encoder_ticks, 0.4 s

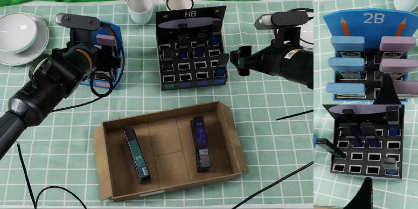R joints 7 85 -67 23 40 -17, 395 -194 211, 58 33 -75, 24 -94 -22, 81. L joints -25 93 -70 24 31 -33, 425 148 173, 66 -9 -75, -14 -99 0, 45. Camera 4 -2 851, 39 2 -92, 1 -100 -1
2127,3015,1283,2313,2499,1859,81,1763,3111,1247,2316,2402,1670,45

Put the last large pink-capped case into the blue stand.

2127,3015,1283,2313,2498,1859,82,1764,3117,1257,2324,2387,1662,0
